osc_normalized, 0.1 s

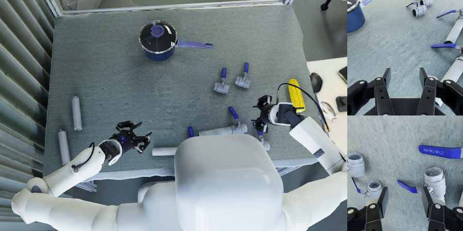R 389 -285 114, 36 19 -91, -93 20 -32, 52. L 353 156 122, 54 -57 -62, -76 -64 -7, 54. Camera -6 54 1277, 33 -1 -94, -7 -100 -1

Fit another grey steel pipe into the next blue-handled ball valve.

[0.038, 0.022, -0.001, 0.003, -0.009, -0.014, -0.19, 0.025, 0.085, -0.005, 0.006, 0.008, 0.049, -0.21]
